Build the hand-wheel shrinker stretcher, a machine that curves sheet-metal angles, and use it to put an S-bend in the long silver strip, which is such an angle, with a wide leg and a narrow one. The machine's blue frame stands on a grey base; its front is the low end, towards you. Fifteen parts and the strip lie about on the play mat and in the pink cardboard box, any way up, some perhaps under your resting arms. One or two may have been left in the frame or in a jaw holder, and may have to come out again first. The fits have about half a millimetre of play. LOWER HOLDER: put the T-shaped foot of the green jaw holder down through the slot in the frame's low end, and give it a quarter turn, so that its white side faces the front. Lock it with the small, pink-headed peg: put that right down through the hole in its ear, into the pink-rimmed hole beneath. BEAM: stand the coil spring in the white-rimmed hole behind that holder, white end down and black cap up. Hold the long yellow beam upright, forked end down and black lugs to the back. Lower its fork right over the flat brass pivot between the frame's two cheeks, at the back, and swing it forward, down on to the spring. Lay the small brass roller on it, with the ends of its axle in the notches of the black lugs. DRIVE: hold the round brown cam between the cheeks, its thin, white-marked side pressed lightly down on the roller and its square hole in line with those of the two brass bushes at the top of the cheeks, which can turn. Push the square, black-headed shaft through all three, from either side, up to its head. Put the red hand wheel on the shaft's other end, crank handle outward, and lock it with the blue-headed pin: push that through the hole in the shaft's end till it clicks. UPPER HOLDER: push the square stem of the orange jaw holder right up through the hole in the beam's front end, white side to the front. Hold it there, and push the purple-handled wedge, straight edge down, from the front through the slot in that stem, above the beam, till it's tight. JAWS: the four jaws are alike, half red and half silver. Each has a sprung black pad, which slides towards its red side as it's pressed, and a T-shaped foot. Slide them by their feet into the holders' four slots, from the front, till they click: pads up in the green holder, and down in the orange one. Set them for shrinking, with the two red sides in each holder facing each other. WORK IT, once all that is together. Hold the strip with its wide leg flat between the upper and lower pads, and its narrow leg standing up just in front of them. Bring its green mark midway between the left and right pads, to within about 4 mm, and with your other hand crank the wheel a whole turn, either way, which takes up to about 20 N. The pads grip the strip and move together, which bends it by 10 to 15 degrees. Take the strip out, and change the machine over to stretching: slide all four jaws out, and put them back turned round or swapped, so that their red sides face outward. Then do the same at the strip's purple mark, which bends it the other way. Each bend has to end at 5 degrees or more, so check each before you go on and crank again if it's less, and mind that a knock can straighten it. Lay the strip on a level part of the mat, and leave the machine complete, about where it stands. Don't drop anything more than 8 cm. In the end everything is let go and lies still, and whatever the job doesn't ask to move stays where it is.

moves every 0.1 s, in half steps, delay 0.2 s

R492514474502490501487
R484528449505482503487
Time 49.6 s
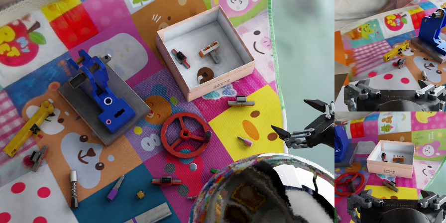C567 R575744357446558560576503565104e629702220 L426744288483558580598502519104e500707162

R489540442502482501490e530434474
R489540442500484500483e537430482
R487542439502484501485
R486542440502488501489
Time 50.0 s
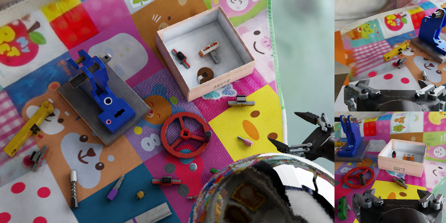C567 R572749347438555555567501574087e632694216 L426744288483558580598502519104e500707162

R484542440499488502483e520450490
R480540438501486503486e531446499
R485542438502486501490
R484542440502488501484
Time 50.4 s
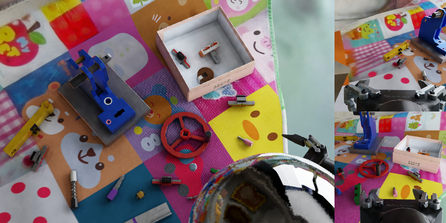C567 R568756335432553550559499581066e635685214 L426744288483558580598502519104e500707162

R482540443502488501485e519474507
R482538448500488500490e526474514
R490528464500490500500
R488522474502492501486
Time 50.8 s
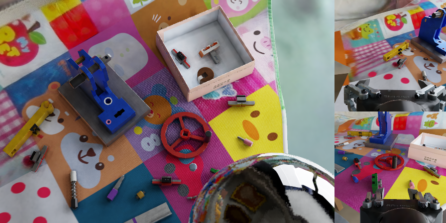C567 R564764324427552545551498586050e638680214 L426744288483558580598502519104e500707162

R486522478502492501486
R485520480499492502490e520500518
R488516483500492500500e521498521
R491514487
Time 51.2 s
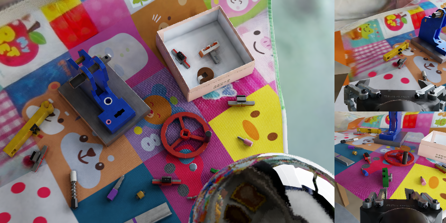C567 R562767320424551541546497589037e640679215 L426744288483558580598502519104e500707162

R492512489502496501500
R493510492
R494510493500496500500
R493508492e510502511
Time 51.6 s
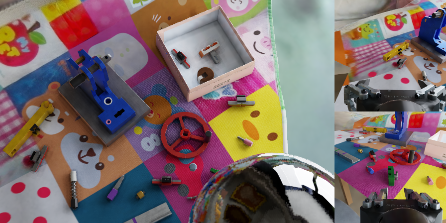C567 R560769318423550539544496590037e642680217 L426744288483558580598502519104e500707162

R493508492502496501500
R497506492
R502506496
hold
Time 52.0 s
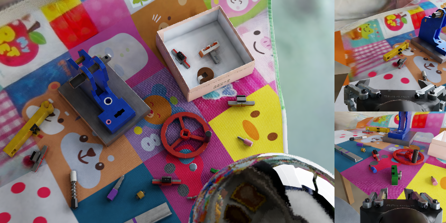C567 R559771317422550538541496591037e643680219 L426744288483558580598502519104e500707162

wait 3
R483500508501498498500
R468498516
R471492515
R475496511502498501500
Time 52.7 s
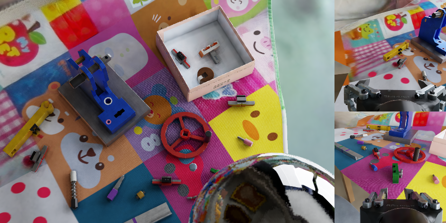C567 R557772318422551537541496591037e643682220 L426744288483558580598502519104e500707162

R477504511
R476502513
R482500509
R486502507
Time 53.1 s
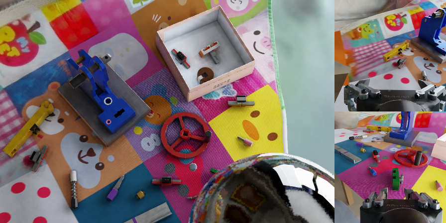C567 R552772320422551537540495592037e643686221 L426744288483558580598502519104e500707162

R489504506
R489506506
R491506505
R493506506
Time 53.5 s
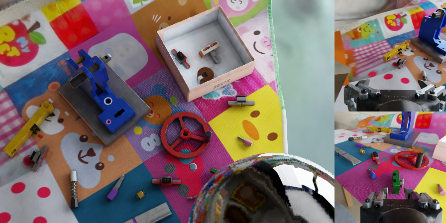C567 R550773321422550537540495592037e642689222 L426744288483558580598502519104e500707162

R493506506
R494506504
R496504503
hold
